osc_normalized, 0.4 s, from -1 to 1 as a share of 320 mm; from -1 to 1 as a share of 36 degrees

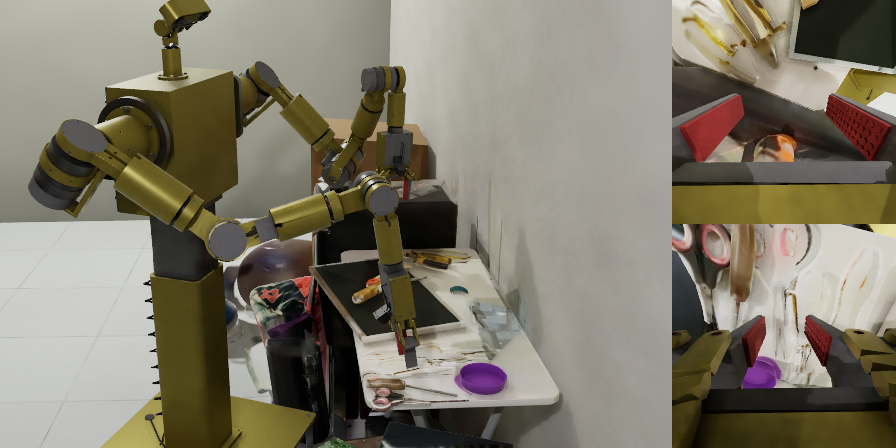R 630 -206 49, 14 10 -98, -53 85 1, 44. L 413 425 156, -2 -1 -100, -70 -71 2, 83. Camera 983 -1618 864, -32 88 -34, 94 34 0

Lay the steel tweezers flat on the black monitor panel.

[-0.001, 0.000, -0.031, -0.005, -0.002, -0.001, -0.09, 0.000, 0.000, 0.000, 0.000, 0.000, 0.000, -1.00]
